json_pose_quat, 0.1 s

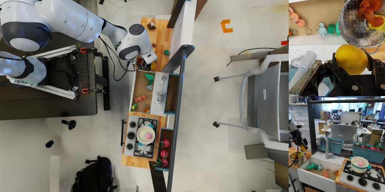R 706 49 119, 21 -26 -94, 28 94 -19, 54. Camera 660 -190 1092, 0 4 -100, 100 -2 0
{"arm": {"position": [0.706, 0.049, 0.119], "rotation": [0.123, 0.126, 0.978, -0.115], "gripper": 0.054}}

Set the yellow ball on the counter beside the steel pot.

{"arm": {"position": [0.716, 0.087, 0.129], "rotation": [0.141, 0.088, 0.981, -0.101], "gripper": 0.015}}
